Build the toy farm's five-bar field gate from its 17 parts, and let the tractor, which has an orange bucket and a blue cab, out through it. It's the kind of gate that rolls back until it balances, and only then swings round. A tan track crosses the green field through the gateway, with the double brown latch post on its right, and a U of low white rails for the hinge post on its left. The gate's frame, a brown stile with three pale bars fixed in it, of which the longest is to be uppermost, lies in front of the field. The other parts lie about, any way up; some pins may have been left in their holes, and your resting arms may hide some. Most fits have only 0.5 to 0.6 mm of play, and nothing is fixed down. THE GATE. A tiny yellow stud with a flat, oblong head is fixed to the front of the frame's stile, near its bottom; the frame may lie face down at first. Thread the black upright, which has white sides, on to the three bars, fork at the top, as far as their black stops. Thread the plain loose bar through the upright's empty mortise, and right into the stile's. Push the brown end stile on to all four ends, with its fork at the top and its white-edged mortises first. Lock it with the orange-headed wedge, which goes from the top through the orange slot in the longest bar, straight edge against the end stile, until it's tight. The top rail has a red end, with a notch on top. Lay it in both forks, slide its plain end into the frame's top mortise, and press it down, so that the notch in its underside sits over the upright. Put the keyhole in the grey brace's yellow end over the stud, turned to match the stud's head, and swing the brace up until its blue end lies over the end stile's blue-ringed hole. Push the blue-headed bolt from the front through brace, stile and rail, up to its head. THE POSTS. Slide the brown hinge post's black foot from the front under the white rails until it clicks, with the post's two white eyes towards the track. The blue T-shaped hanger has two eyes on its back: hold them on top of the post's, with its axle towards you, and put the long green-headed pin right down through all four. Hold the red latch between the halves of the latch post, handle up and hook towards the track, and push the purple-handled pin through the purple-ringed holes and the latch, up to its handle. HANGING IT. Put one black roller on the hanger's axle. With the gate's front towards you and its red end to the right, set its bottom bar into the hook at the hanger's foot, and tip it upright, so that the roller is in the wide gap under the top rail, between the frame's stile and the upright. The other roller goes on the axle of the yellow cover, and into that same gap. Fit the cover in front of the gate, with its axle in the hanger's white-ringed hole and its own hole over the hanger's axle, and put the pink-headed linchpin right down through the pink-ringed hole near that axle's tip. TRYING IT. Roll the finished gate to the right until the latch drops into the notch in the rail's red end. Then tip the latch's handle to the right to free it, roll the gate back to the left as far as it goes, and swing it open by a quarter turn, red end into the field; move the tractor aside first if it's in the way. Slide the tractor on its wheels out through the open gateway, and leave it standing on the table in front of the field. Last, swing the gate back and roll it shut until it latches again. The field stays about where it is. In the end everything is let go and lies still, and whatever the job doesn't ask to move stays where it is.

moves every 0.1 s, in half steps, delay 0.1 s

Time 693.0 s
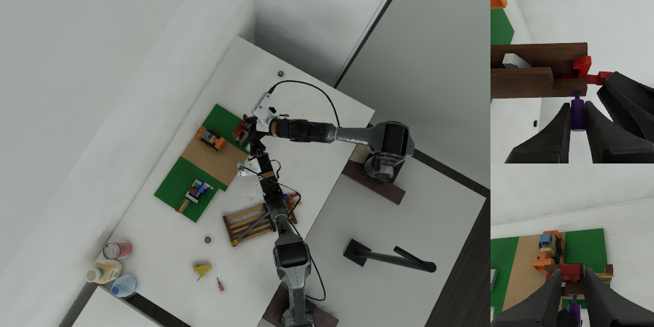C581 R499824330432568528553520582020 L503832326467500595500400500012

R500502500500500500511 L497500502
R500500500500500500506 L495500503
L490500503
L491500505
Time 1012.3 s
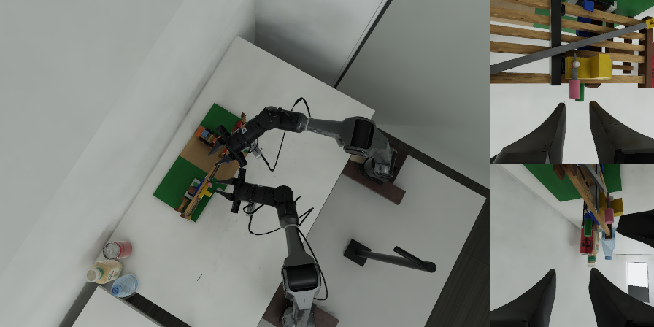C581 R474807298428552453557505418030 L475827280407533518482504402021

R521514488538480494500 L475494450510472478518
R522524494544478495500 L467500443514468473518
R521530499545478494495 L466508441518466471509
R521530504548478495495 L468512445519466470500
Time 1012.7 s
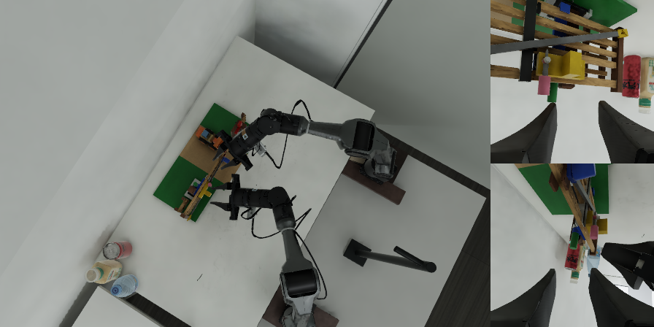C581 R478809295436562455566515426030 L472827273409542508495509401038

R519530509548480495495 L473516451521466469500
R520530514548480495495 L477518453523466468500
R517530520548480495495 L482518457524468470500
R516528523549478497495 L486518460526468469500
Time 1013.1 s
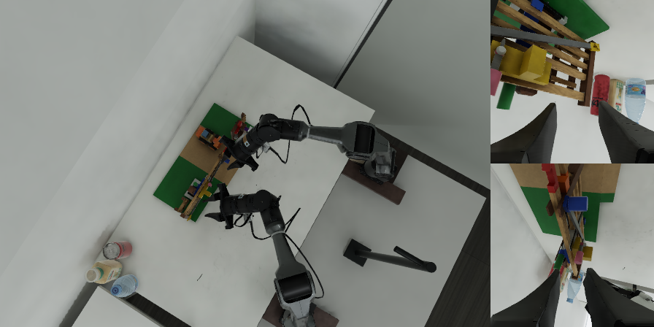C581 R483816295446577465577528443021 L466830262418557493521519404038

R516528528549478497495 L490518467528470469500
R516526530549478497495 L491518473530470468500
R515526533551478496495 L495514484527474475500
R515528538552478493495 L500510496525480479500
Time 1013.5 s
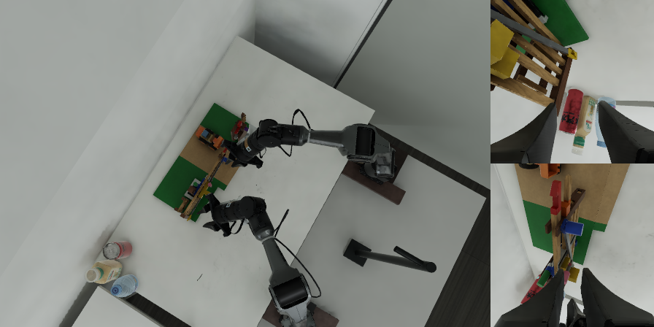C581 R487820297453585477584536460014 L464833254430570486543525413038

R516526539552478493495 L501508502522484482500
R515524542553478492495 L502506503523486484500
R513520546554478494495 L499506503530482480500
R512518548554476494500 L498508501535476477500
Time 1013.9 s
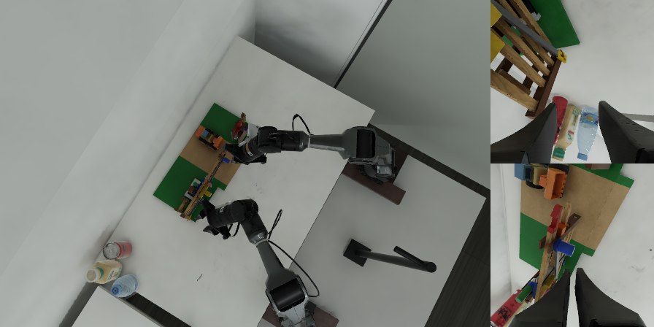C581 R490823300459591492590538480002 L463834250439577483555527421038

R511514549553476492500 L498506504540472474500
R510510552553476492500 L499504510543472475500
R508506553555476491500 L499500514545472474500
R506502554556476493500 L499498519546472475500
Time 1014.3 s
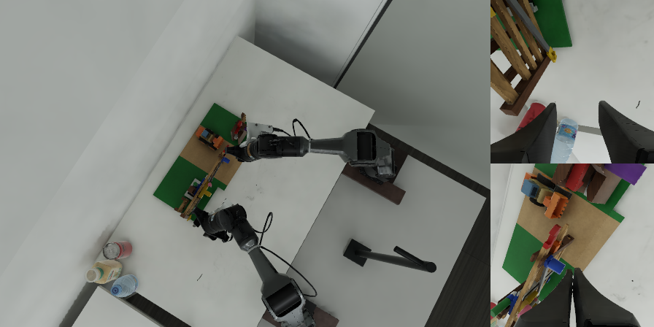C581 R493825304464593507593536500000 L462836246452587485572529437038

R506498554558474492500 L499494526547472477500
R505494555558474492500 L498490529550472478500
R503490556559474491500 L497484534552472478500
R501484557559476491500 L494480536553472480500
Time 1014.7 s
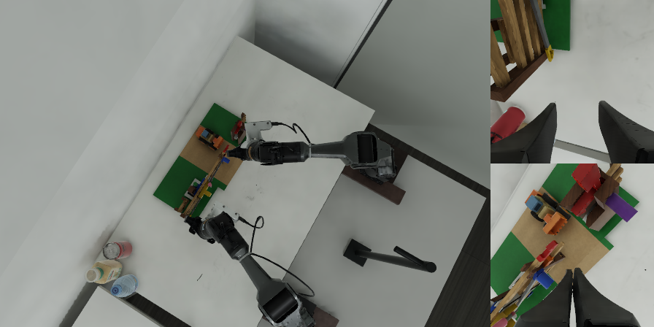C581 R495826309466591524593530519000 L462835244466594493585528456038

R500480558559476491500 L490474543554472482500
R498476557559476491500 L486468548557472483500
R496472556561474490500 L482462552558472484500
R495468554563474489500 L478456553561472485500
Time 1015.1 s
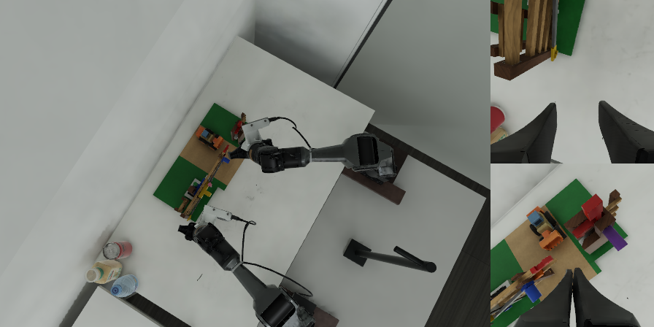C581 R496824314466585540591519536000 L461833243477597505594523476038

R494468552559476491500 L473448553562470487500
R492468549557480490500 L471442554564470490500
R484478551547484493500 L465436555563472493500
R476490554537486497500 L461432556564472495500
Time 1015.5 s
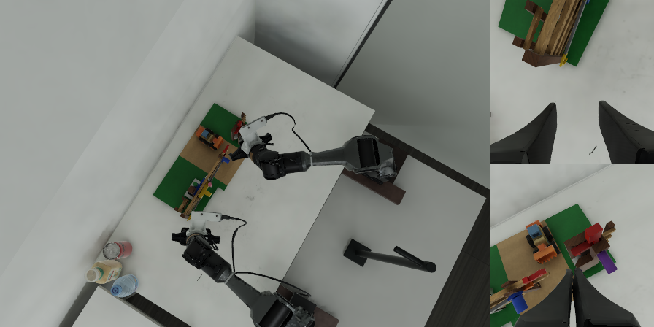C581 R496821317465577552587506549000 L458829244485596522599517496038

R479498547531490498500 L460436554558474496500
R481500539525492499500 L460440551553478499500
R485496534522494498500 L462444550549478501500
R487494533521496499500 L462446550547478500500
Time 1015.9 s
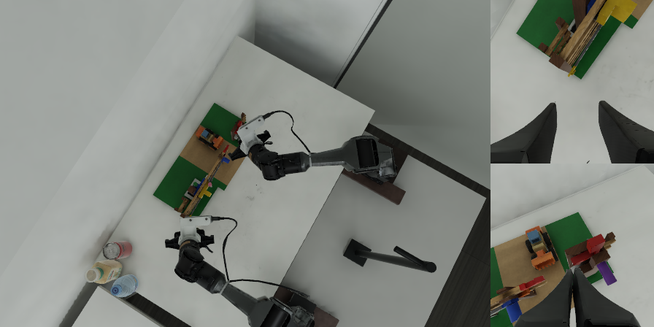C581 R495822319463575555585503553000 L455825245487592536599510511038

R487492533521496499500 L463460552536480495500
R487492533521496499500 L466472553528482488500
R489492529521496499500 L474482550522484487500
R492490521516496500500 L481490551520488491500
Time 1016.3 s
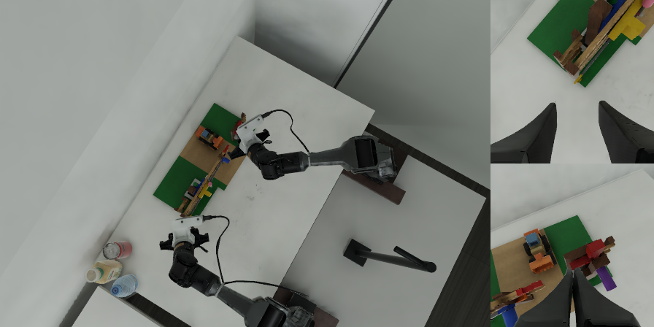C581 R494822321463573557585501553000 L451823246488591540598504519038

R495490515512498500500 L484490551521492497500
R498492508507500500500 L485488553522494501500
R499494505 L486488555523496503500
R499496503 L486488555521496504500
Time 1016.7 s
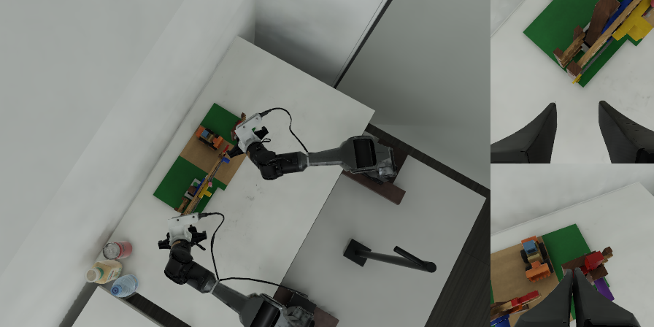C581 R493821323462570561584498555000 L450825247492592539598500522038

L486486555521496504500
L485480553522496506500
L486476550524494505500
L486474550525494506500
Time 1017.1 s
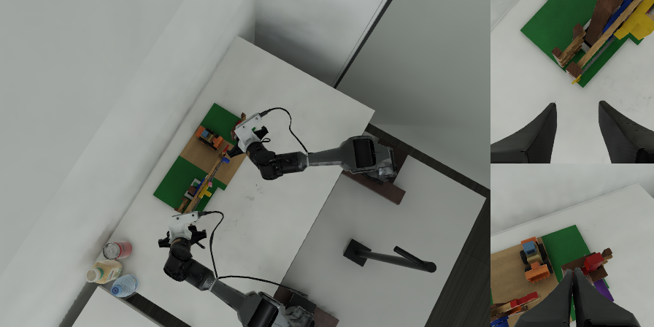C581 R493821323462570561584497555000 L450827247493592538598499521038

L487474549525496506500
L487474549525496506500
L490476546522496506500
L492480537518496503500
